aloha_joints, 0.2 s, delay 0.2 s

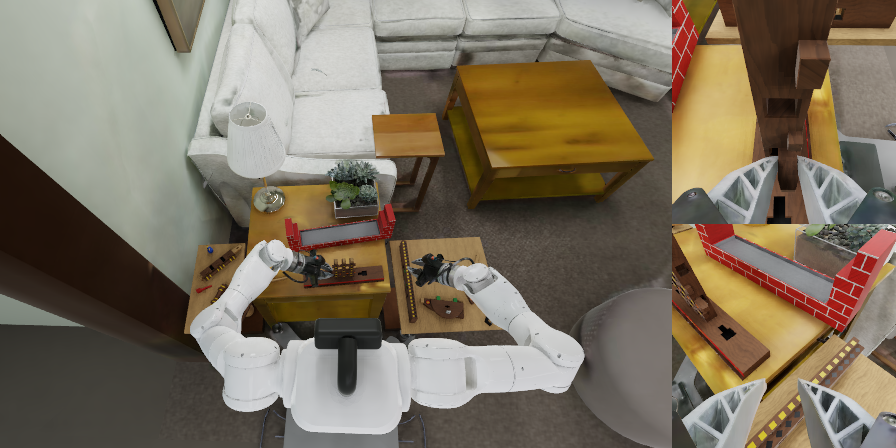R joints -69 -13 36 -93 51 3 28, 419 -271 150, 49 55 -68, 74 -67 -1, 31. L joints 60 -53 -41 -71 -10 6 -58, 427 44 78, 6 -71 -71, -100 -8 1, 13. Camera -98 8 1389, 50 1 -87, 0 -100 -1
[1.039, -0.925, -0.711, -1.231, -0.170, 0.111, -1.014, 0.12, -1.213, -0.220, 0.621, -1.631, 0.894, 0.051, 0.487, 0.29]

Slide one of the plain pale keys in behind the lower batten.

[1.039, -0.932, -0.711, -1.227, -0.169, 0.117, -1.015, 0.00, -1.213, -0.220, 0.621, -1.631, 0.894, 0.051, 0.487, 0.28]
